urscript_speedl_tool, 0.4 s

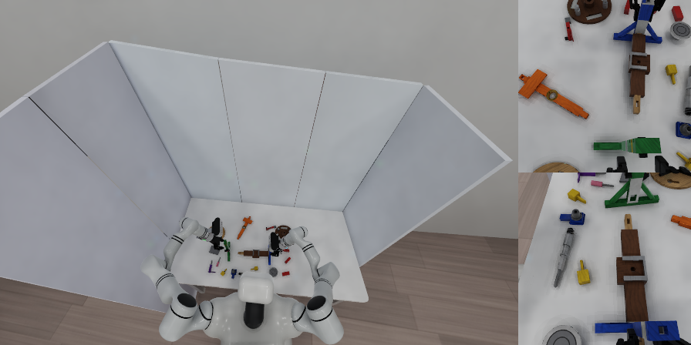R 57 1263 398, -40 92 1, 1 0 100, 24. L -248 1186 420, 34 94 3, 9 0 -100, 38. Camera 1334, -1 77 63, 100 2 0

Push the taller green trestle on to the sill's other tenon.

speedl(in_tool([0.000, 0.000, 0.000, 0.00, 0.00, 0.00]), a=5) # right
rq_move(255) # right
speedl(in_tool([0.000, 0.001, 0.038, 0.00, 0.00, 0.00]), a=5) # left
rq_move(100) # left
